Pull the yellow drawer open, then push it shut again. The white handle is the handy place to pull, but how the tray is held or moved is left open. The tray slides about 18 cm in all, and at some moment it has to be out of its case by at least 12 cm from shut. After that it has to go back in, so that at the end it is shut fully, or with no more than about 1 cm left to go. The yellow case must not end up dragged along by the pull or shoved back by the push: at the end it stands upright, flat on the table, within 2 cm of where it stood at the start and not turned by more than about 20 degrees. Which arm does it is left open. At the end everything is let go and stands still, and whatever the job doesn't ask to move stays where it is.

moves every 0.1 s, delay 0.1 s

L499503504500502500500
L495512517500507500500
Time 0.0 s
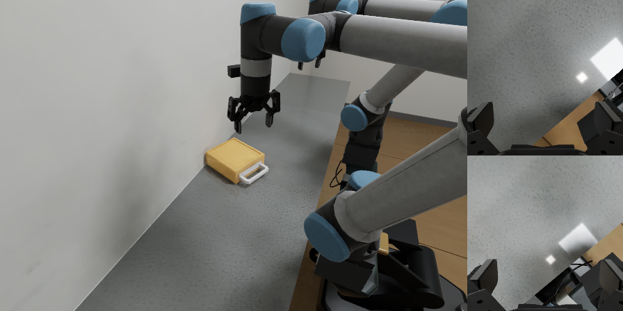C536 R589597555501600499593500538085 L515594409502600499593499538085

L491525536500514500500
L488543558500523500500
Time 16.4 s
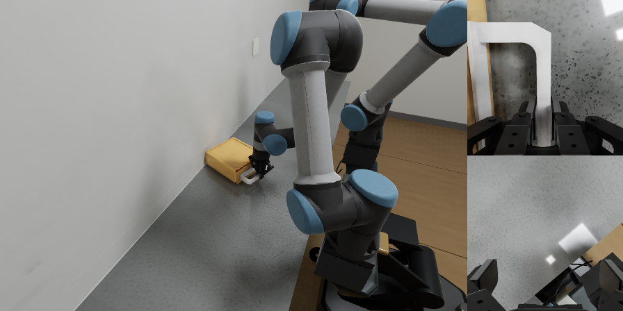C536 R589597555501600499593500538085 L530692475500600500570500429011

L495502503
L495502503
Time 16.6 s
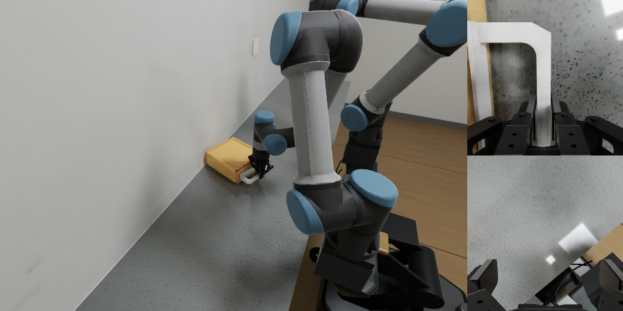C536 R589597555501600499593500538085 L530692475500600500570500429011

L496502503
L496502502
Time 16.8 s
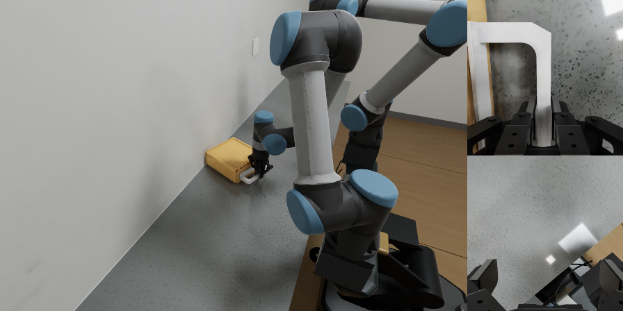C536 R589597555501600499593500538085 L530692475500600500570500429011

L497502502
L497502501
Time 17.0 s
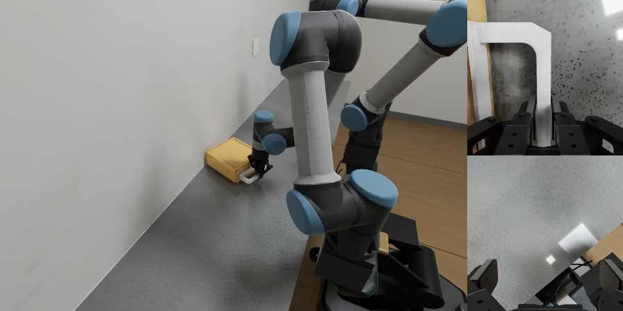C536 R589597555501600499593500538085 L530692476500600500570500429011

L498502501
L498501500
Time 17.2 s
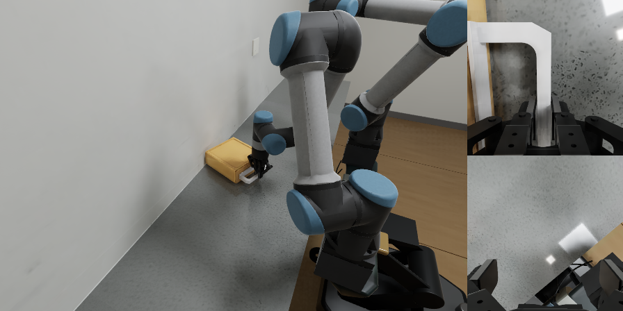C536 R589597555501600499593500538085 L529692476500600500570500429011

hold
hold
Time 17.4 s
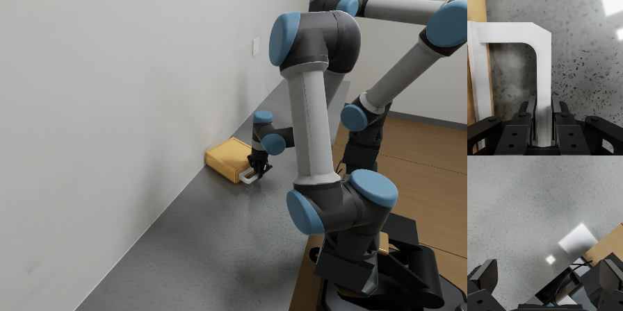C536 R589597555501600499593500538085 L529692476500600500570500429011

hold
hold
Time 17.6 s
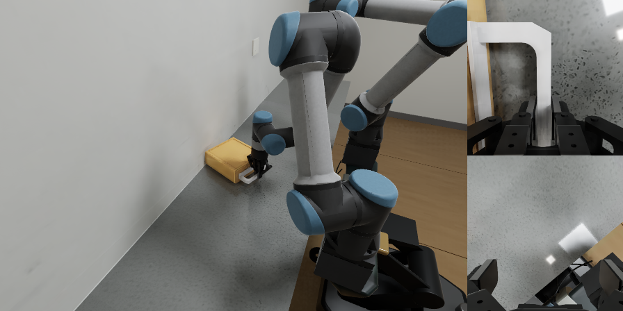C536 R589597555501600499593500538085 L529692476500600500570500429011

hold
L501500499500500500514
L501500499500500500513
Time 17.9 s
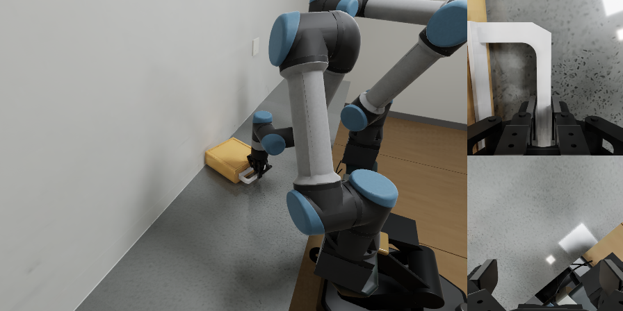C536 R589597555501600499593500538085 L529692476500600500570500429011

L501499499500500500513
L501499499500500500513
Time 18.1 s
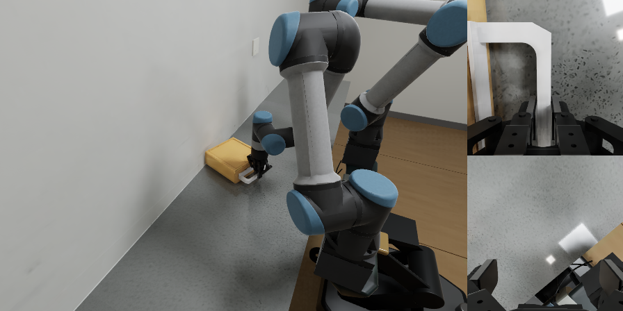C536 R589597555501600499593500538085 L529692476500600500570500429017

L501493500500500500507
L500487500
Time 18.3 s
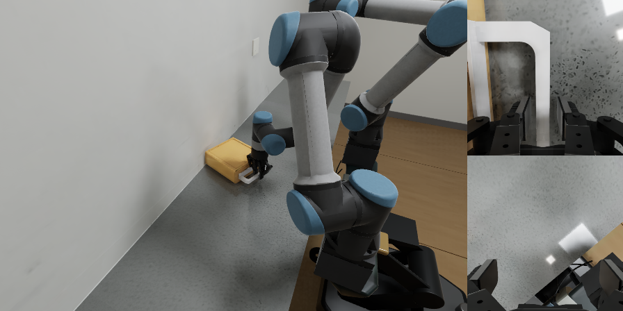C536 R589597555501600499593500538085 L529693476500600500570500429024

L500481501
L500477501
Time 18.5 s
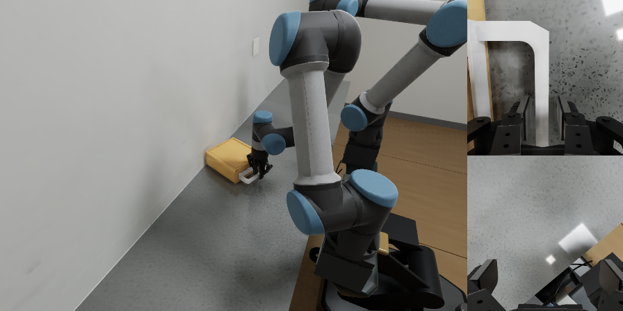C536 R589597555501600499593500538085 L529691476500600500571500429024

L500475501
L500476501
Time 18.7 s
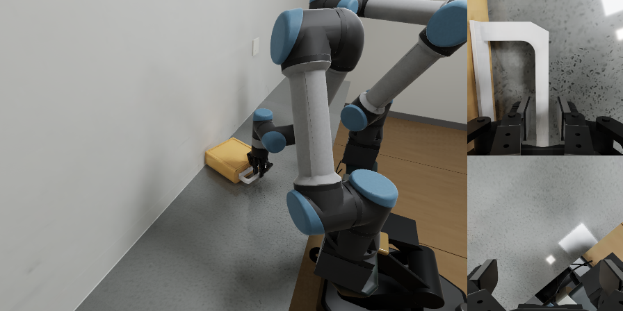C536 R589597555501600499593500538085 L529688476500600500571500429024

L500476501
L500475501
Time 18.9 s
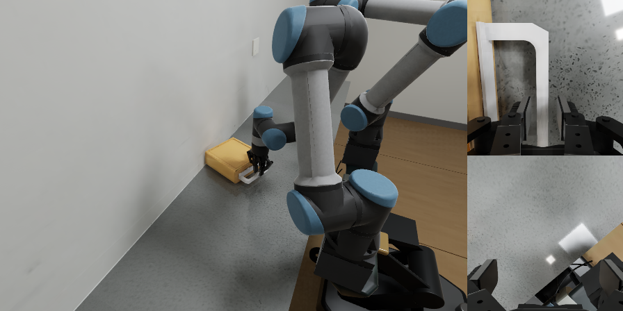C536 R589597555501600499593500538085 L529686475500600500571500429024

L500474501
L500474501
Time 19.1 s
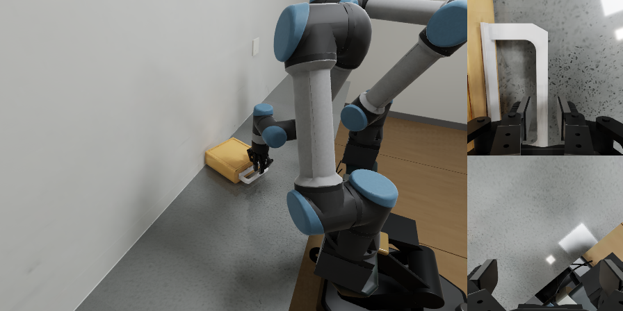C536 R589597555501600499593500538085 L529683475500600500571500429024

L500473502
L500473502501500500540
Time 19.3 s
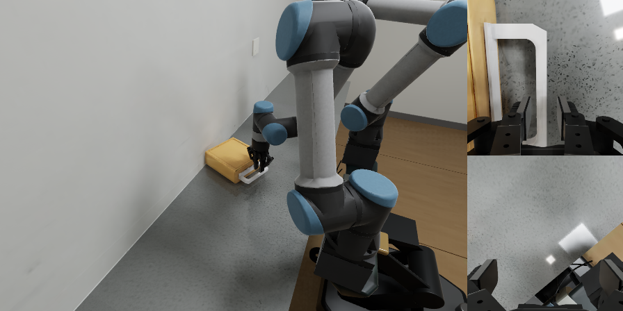C536 R589597555501600499593500538085 L529680475500600500571500429024

L500472503501500500540
L500472503501500500540
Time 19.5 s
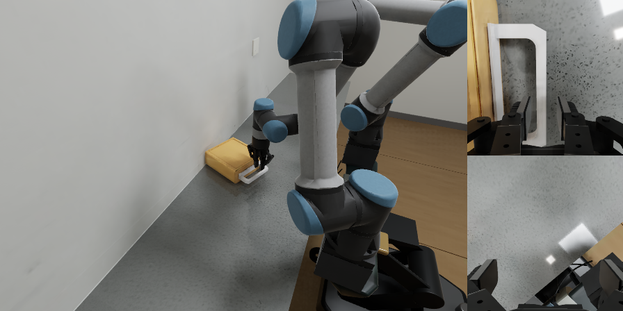C536 R589597555501600499593500538085 L529677475500600500571500429024

L500472503501500500540
L500472503501500500540
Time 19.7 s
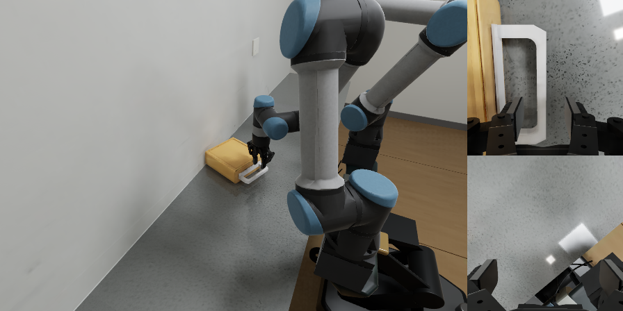C536 R589597555501600499593500538085 L529674475500600500571500429051

L500473503500500500534
L500479503500500500521
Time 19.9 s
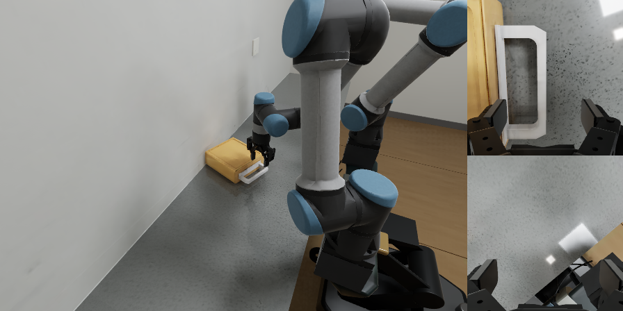C536 R589597555501600499593500538085 L529671475500600500571500429063

L500485503500500500521
L500490503501500500512
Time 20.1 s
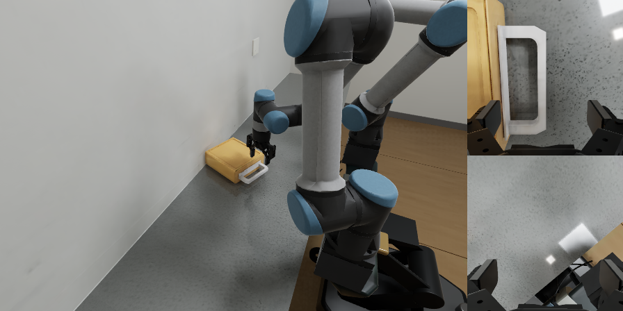C536 R589597555501600499593500538085 L529669475500600500571500429083

L500494503
L500496503
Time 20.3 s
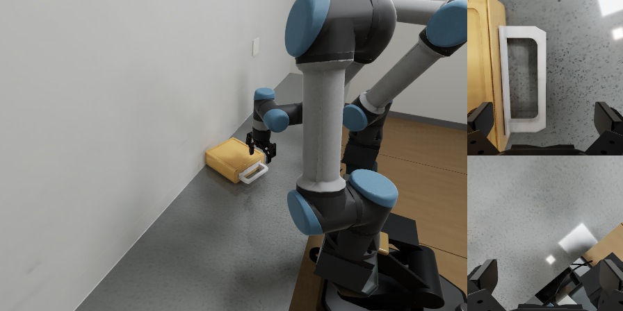C536 R589597555501600499593500538085 L529668475500600500571500429085

L500498502
hold
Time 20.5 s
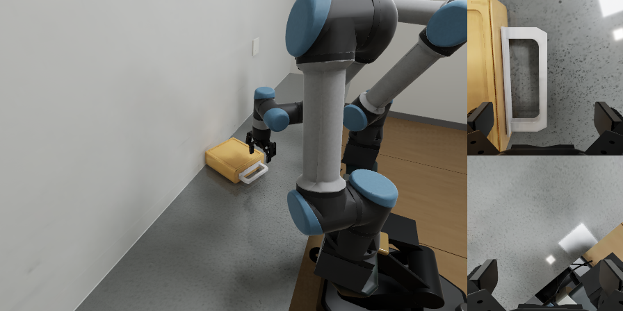C536 R589597555501600499593500538085 L529667476500600500571500429085

hold
hold
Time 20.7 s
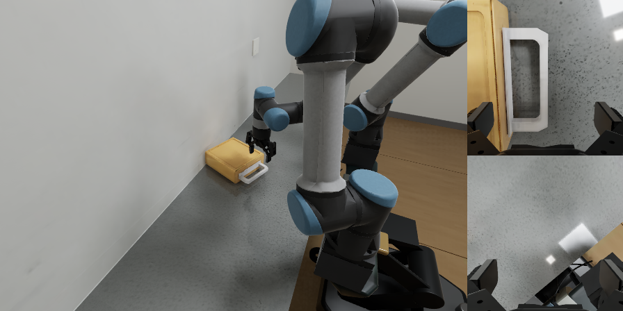C536 R589597555501600499593500538085 L529667476500600501571501429085

hold
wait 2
L500502499
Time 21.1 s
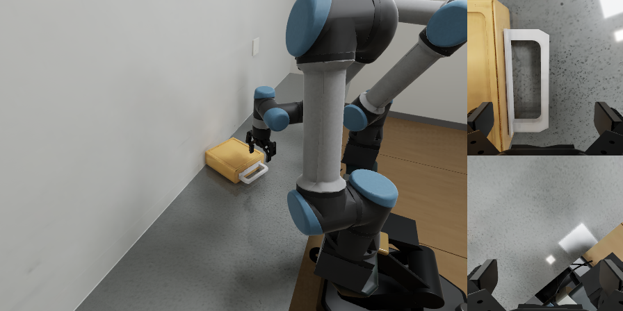C536 R589597555501600499593500538085 L529667476500600501571501429085

L500502499
L500502498
L500502498
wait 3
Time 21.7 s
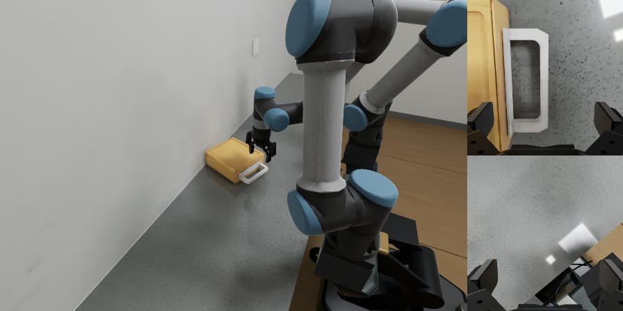C536 R589597555501600499593500538085 L529668476500600501571500429085

hold
hold
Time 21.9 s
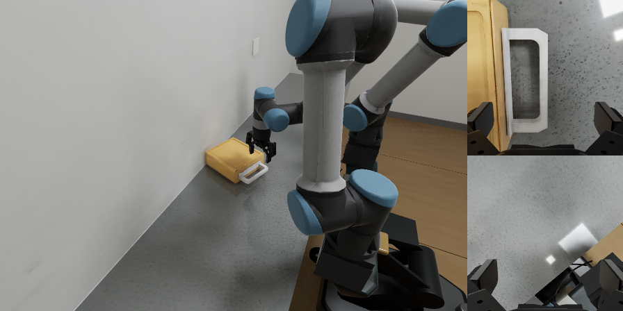C536 R589597555501600499593500538085 L529668476500600501571500429085

done
